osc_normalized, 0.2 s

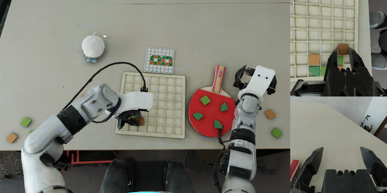R 420 -381 56, 85 -50 -17, -48 -87 14, 84. L 272 18 28, -16 -54 -83, -99 5 15, 24. Camera 89 3 678, 38 -1 -93, -2 -100 0

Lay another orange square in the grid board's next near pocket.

[0.000, 0.000, 0.000, 0.000, 0.000, 0.000, -1.00, -0.002, 0.002, -0.004, 0.004, 0.001, -0.004, 0.72]
